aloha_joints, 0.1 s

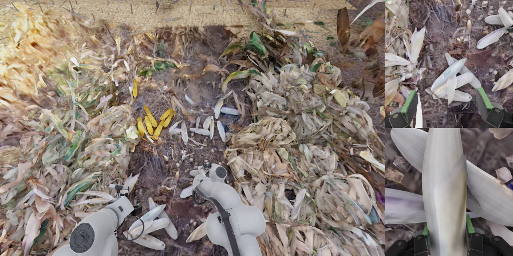R joints 16 48 -3 -106 32 165 -52, 656 -99 236, 20 15 -97, 62 -79 0, 50. L joints 5 -63 6 -162 2 127 10, 346 296 682, 47 2 -88, 0 -100 -2, 90. Camera 146 -10 1547, 61 4 -79, 6 -100 0
[0.092, -1.102, 0.098, -2.819, 0.040, 2.211, 0.177, 0.99, 0.276, 0.830, -0.048, -1.851, 0.554, 2.880, -0.903, 0.55]

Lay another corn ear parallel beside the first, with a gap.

[0.092, -1.102, 0.098, -2.819, 0.040, 2.211, 0.177, 1.00, 0.286, 0.715, -0.068, -1.932, 0.531, 2.827, -0.923, 0.11]
